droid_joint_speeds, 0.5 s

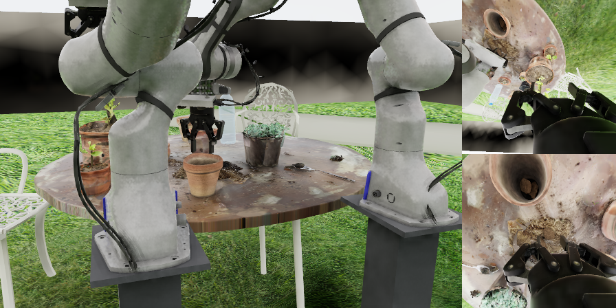R joints 77 24 -34 -124 21 142 65, 412 80 86, 0 0 -100, 61 79 0, 56. L joints 4 -62 8 -161 3 125 5, 343 365 383, 44 -1 -90, -2 100 -2, 88. Camera -778 366 358, 93 -30 -23, -30 -95 0

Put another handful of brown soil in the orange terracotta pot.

[-0.01, -0.01, 0.01, -0.01, -0.01, 0.01, 0.00, 0.37, 0.00, 0.00, 0.00, 0.00, 0.00, 0.00, 0.00, 0.00]
